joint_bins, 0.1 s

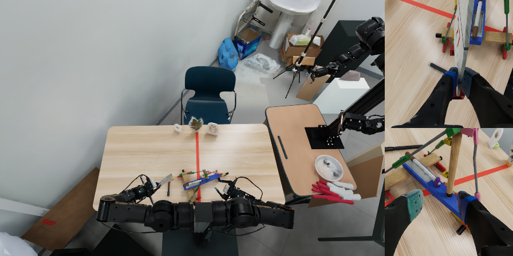R joints -13 72 -50 104 21 -3 32, 187 -117 166, 56 76 -34, 83 -51 23, 37. L joints 39 -102 26 100 -40 -12 -42, 192 210 181, 43 -72 -55, -88 -46 -8, 3. Camera -97 46 1329, 49 -3 -87, -4 -100 1

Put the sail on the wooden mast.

128 128 128 128 128 128 128 104 112 140 136 128 134 120 135 0
